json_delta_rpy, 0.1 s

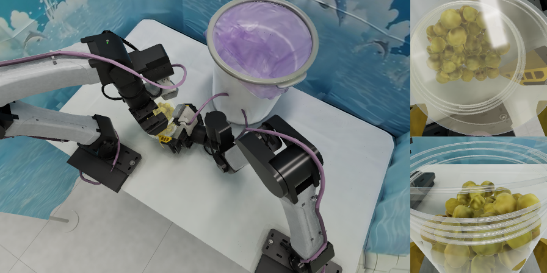R 155 185 53, -6 98 -21, 100 6 1, 93. L 119 222 136, 6 -6 -100, -40 -91 4, 93. Camera -99 -69 758, 35 18 -92, 49 -87 1

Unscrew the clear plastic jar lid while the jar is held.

{"right": {"grip": 0.87}, "left": {"rotation": {"roll": -0.1, "pitch": 0.2, "yaw": 0.0}, "grip": 0.94}}
